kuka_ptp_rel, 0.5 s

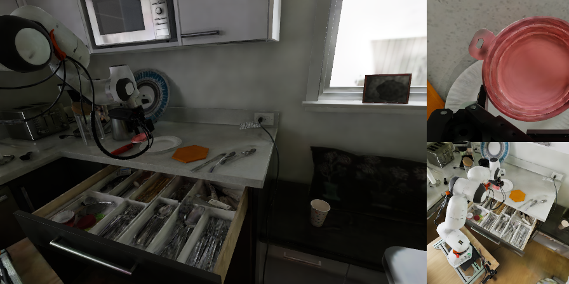R joints 5 29 17 -98 -15 137 24, 676 243 93, 19 4 -98, -8 100 2, 83. Camera 75 -598 448, 75 53 -38, 56 -83 -6

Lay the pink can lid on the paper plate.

PTP_REL {A1 2.36, A2 18.85, A3 -0.05, A4 30.16, A5 -0.60, A6 -10.73, A7 -7.26}
GRIP(44.1)
